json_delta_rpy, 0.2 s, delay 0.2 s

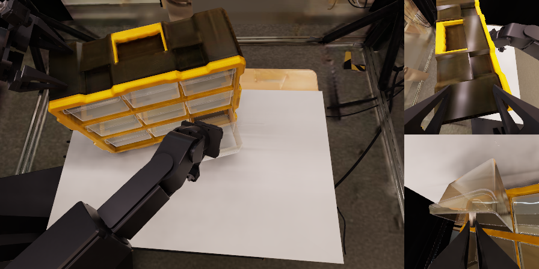R 670 145 116, 46 43 -78, -82 53 -19, 10. L 397 255 331, 67 -8 -74, -11 -99 0, 80. Camera 640 -81 703, 0 36 -93, 98 -17 -7

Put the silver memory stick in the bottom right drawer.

{"right": {"position": {"x": 1.1, "y": 1.7, "z": -5.8}, "grip": 0.05}, "left": {"position": {"x": 0.0, "y": 0.0, "z": 0.6}, "rotation": {"roll": 0.0, "pitch": -0.3, "yaw": 0.0}}}
